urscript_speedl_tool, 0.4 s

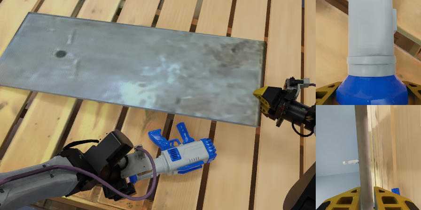R 351 711 438, -78 23 58, 21 97 -11, 12. L 5 828 235, 46 87 17, 34 1 -94, 60. Camera 858, 9 87 48, 99 -10 0

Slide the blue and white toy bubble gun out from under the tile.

speedl(in_tool([0.002, 0.000, -0.002, 0.01, 0.00, -0.01]), a=5) # right
rq_move(241) # right
speedl(in_tool([-0.046, 0.014, -0.026, -0.19, 0.00, 0.30]), a=5) # left
rq_move(121) # left
